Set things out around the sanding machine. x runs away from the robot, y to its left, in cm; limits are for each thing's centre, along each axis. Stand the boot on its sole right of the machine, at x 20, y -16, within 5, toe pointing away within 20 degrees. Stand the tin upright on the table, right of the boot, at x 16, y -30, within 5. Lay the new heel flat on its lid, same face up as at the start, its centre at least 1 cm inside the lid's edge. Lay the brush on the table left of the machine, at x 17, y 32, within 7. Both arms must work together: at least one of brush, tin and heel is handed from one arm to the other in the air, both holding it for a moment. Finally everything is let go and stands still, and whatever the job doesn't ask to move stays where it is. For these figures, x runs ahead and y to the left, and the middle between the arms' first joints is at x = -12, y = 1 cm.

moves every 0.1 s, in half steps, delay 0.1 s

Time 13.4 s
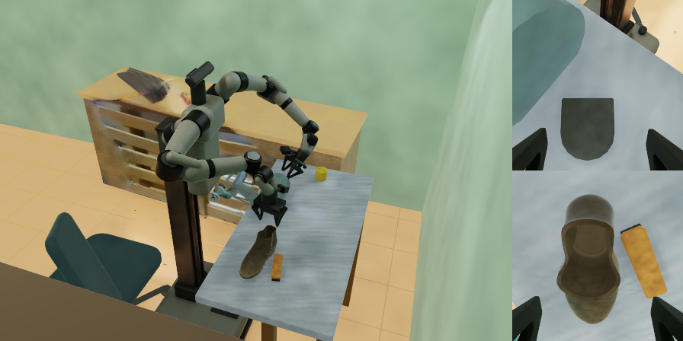C534 R512775568499600498584499446069e432702553 L534802684438576482471499596064e513714736

R503534510 L497516492
R507510509e506498501 L500506496
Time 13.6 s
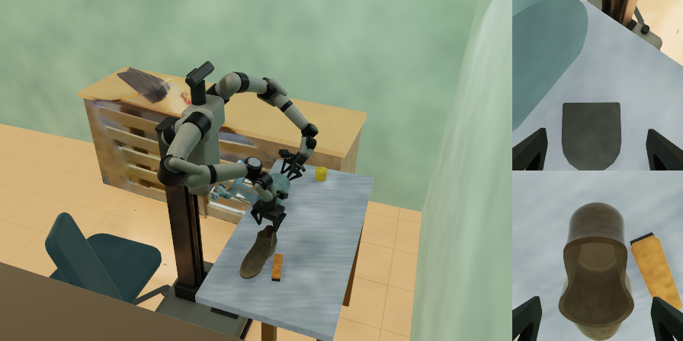C534 R512781568498600499583501445069e433705553 L533805683438577482471500596064e513715736

R509500509e506492501
R509496511
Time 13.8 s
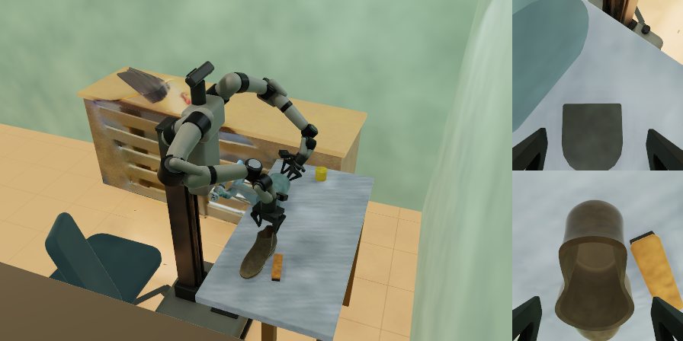C534 R511782568498600498583500444069e433705553 L533805683438577482471500596064e513716736

R511496513502494498500
R509500513504496498500
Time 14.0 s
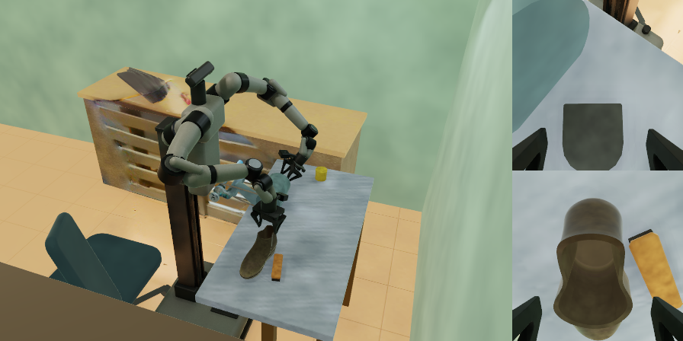C534 R512782568499600498583500445069e433704553 L533805683438577481471500596064e513716736

R505500510
R500500504
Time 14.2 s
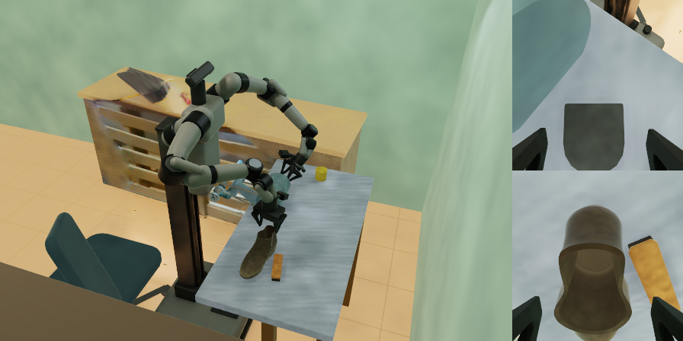C534 R512782569499600499584500445069e434705553 L533805683438577481471500596064e513716736

hold
hold
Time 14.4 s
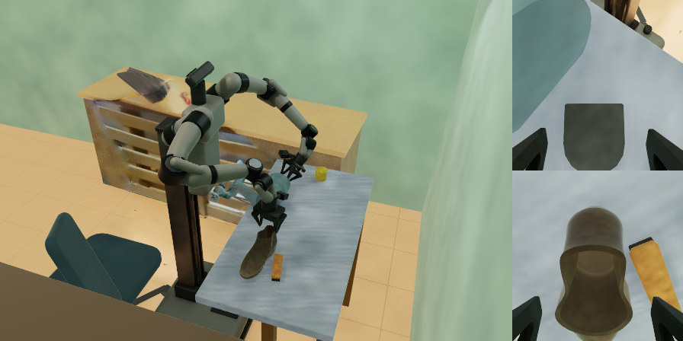C534 R512782569499600499584500446069e434705553 L533805683439577481471500596064e513716736

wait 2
R503510508 L500508498
R505522513500498500500 L498516496
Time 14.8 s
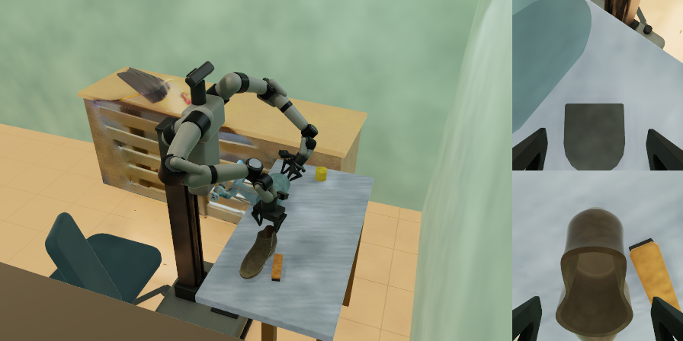C534 R513782569499600500584500446069e434705553 L533805683439577481471500596064e513716735

R503532514 L493524495
R500538504 L489524493
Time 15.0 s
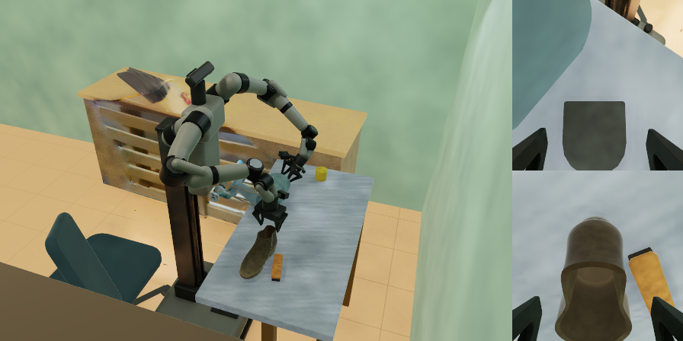C534 R514784571500600500585500447069e435707554 L533807683439577481471500596064e513717735

R498534500 L491520495
R496528500e508502503 L494516497
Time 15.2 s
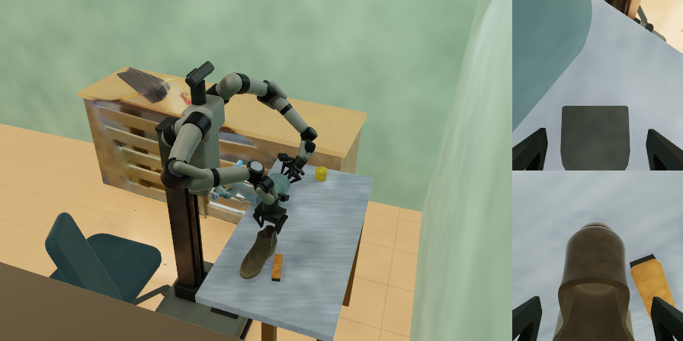C534 R514787572500600500585500447069e435708554 L532809682439577481471500596064e513719735

R496518498e508494503 L498510496
R500506496 L498506496
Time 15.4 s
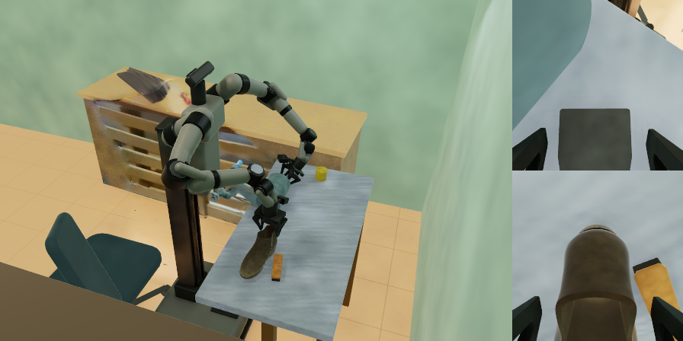C534 R513790571499600500585501447069e436709554 L532811682439577481471500596064e513719734

R508498499498500498460 L500502498500500500471
R504500500500500500460 L500500500500500500471
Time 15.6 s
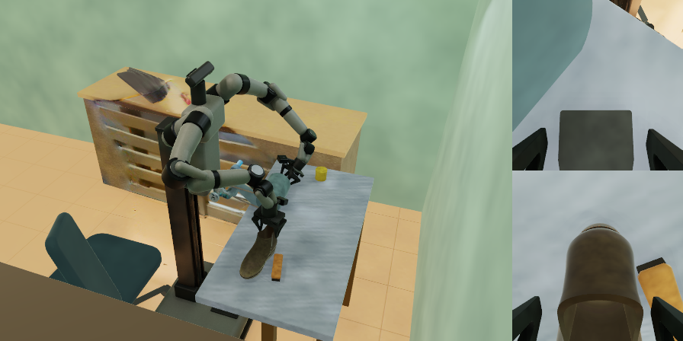C534 R513790571499600500585501447062e436709554 L531811682439577481471500596058e513720734

R502500498500500500472 L500500500500500500483
R500500496498502500484 L500500498500500500491
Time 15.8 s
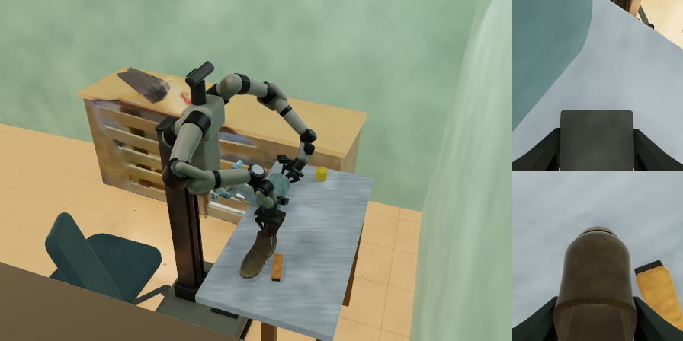C534 R513790572499600500585500447044e437709554 L531811682439577481471500596045e513720734

R498502496498500500485 L500500500500500500491
R500500498500500500485 L500500500500500500491
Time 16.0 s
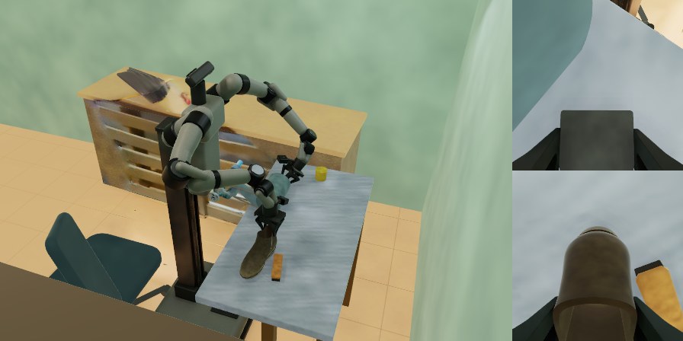C534 R513790572499600500585500447043e437709554 L531811682439577481471500596045e513720734

R500482498 L506482501
R498466498 L512464503
R496446502498496500490 L541428512
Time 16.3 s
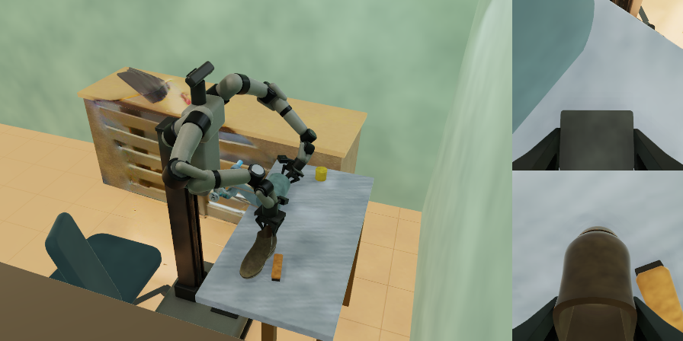C534 R513789572499600500585501447043e437708554 L532810682439576480470501595045e513719734

R494434505498492498490 L569402521
R486450503498476498490 L583416527502488498490
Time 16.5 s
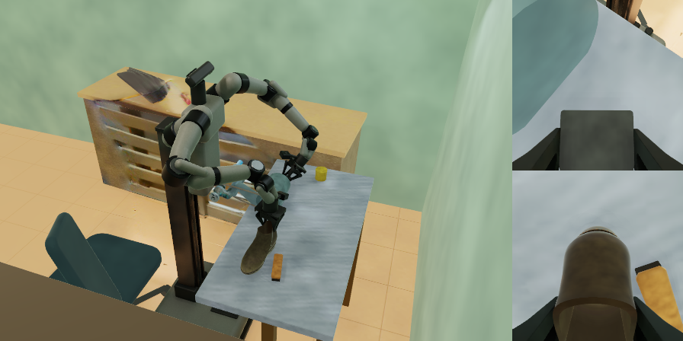C534 R513784574499600501586501449043e436705554 L536803682438576481470500596045e514716734

R483474510498460498490e473444509 L582442529502474496490
R475490515498452500490e471448511 L558474532502460500490
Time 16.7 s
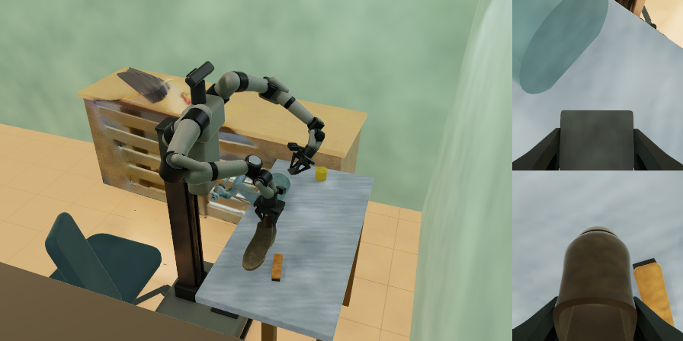C534 R512781576499600502591501459043e434701554 L545794684441577476465502594045e514713734

R477490513496450498490 L542490532504450502490e488468515
R483486506493450495490 L541494528502444500490e484466518
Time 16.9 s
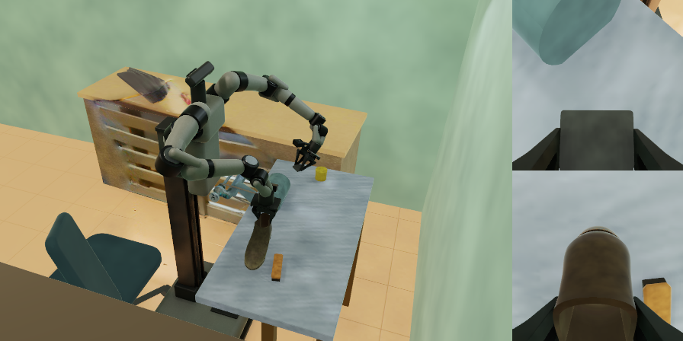C534 R509781579498600503597503475043e431697555 L550793686444577468452501588045e514711735

R475490515496450498490 L545494529502444500490
R470496521498448500490 L551488527500444498490
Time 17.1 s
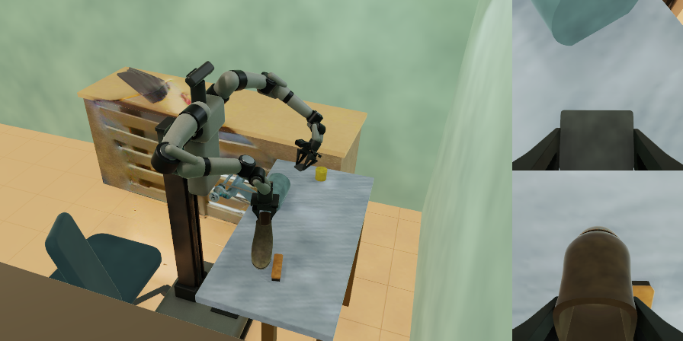C534 R508780580500600501600500493043e429694556 L553793689450576459436500577045e512708737

R472496519498448500490 L545492527500446500490
R472496519498448498490 L537496524500450500490
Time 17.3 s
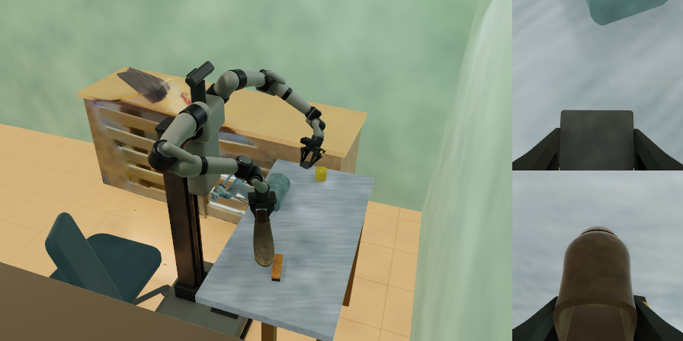C534 R505780583500600502599500512043e427693556 L559792691461577449422501562045e510706739

R472498519496450500490e487472513 L536494520500450500490
R470500519498450500490e491474513 L526494517500464500490
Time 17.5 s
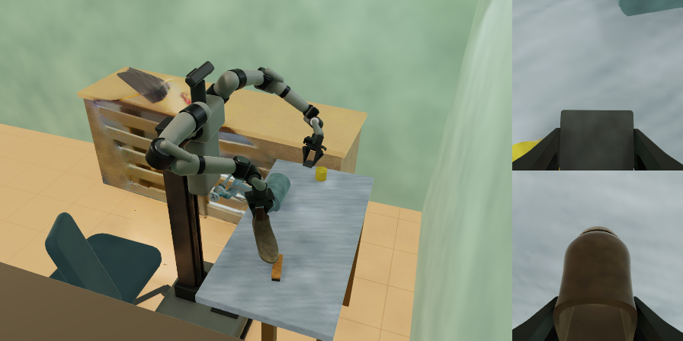C534 R502780586499600501595500530042e425691557 L563793693470577443412501547045e509705741

R481492514496448496490 L515492512500478500490
R498482520497446490490 L507494505500490500490
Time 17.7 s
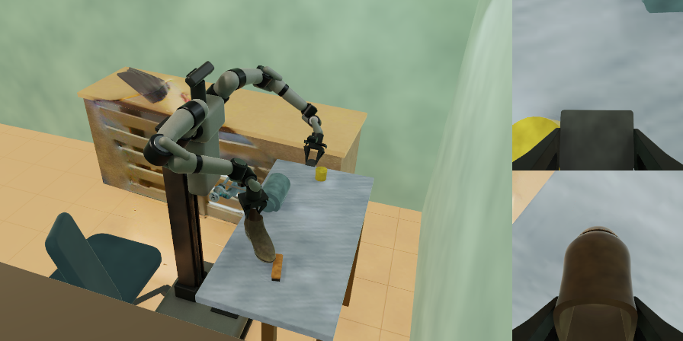C534 R497782587496600501589503546042e424689558 L566792695477577440407501537045e507703742

R485490526500446496490 L500496500
R481494528500446498490 L500496500
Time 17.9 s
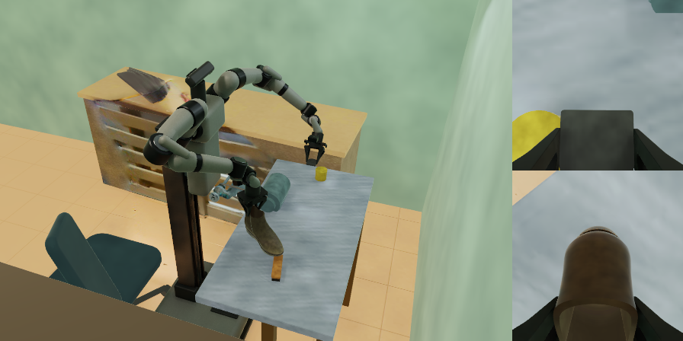C534 R496781590498600501578501563042e424688558 L566792695478577440406501535045e507703742

R483494526500448496490 L500496500
R484498524500448496490 L500496500
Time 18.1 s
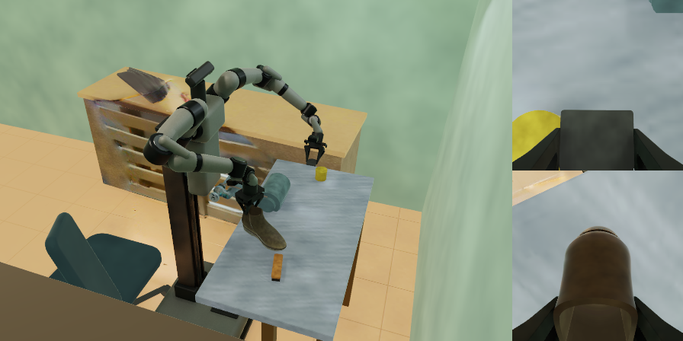C534 R494781593498600501565501576042e424688558 L566792695478577440406501535045e507703742

R484500524500448498490e515492504 L500496500
R490506517500460498490e517494504 L498496500
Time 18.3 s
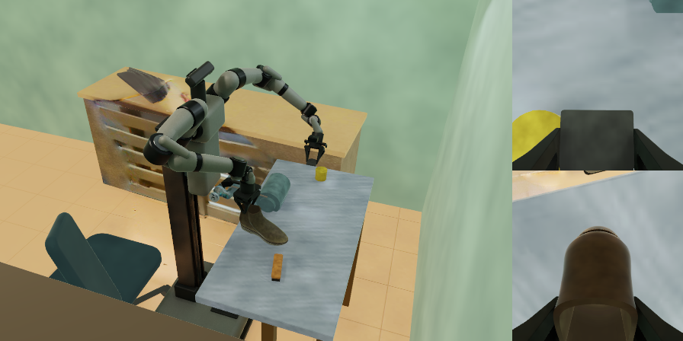C534 R491781595498600501550500586042e424688559 L566792695478577439406501535045e507703742

R498506516500470496490
R507518507497486494490
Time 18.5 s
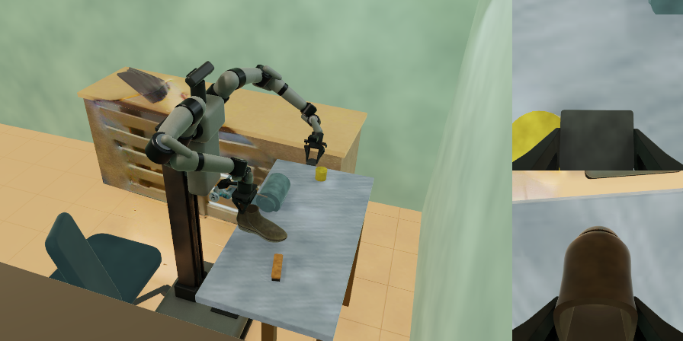C534 R489782596498600501539500592042e426688559 L566792695478577439406501535045e507702743

R501532508
R499538508
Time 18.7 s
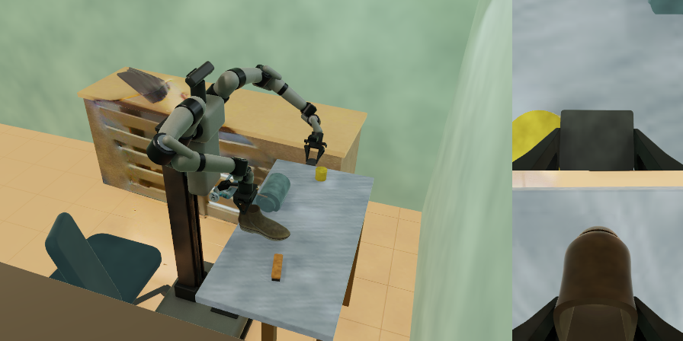C534 R490784596500600499535501594042e427689559 L566792695478577439406501535045e507702743

R499538508
R504520504
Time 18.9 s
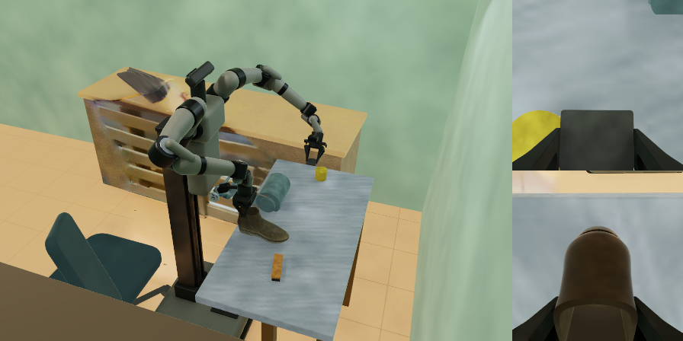C534 R489788597499600499535501594042e428691558 L566792695478577439406501534045e507702743

R504506504e508496503
R504500504e506492503
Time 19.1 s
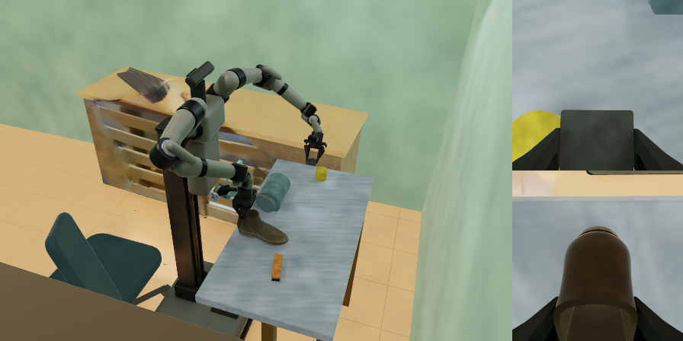C534 R489790597499600499535501594042e429692558 L566792695478577439406501534045e507702743

R506496501
R506498503
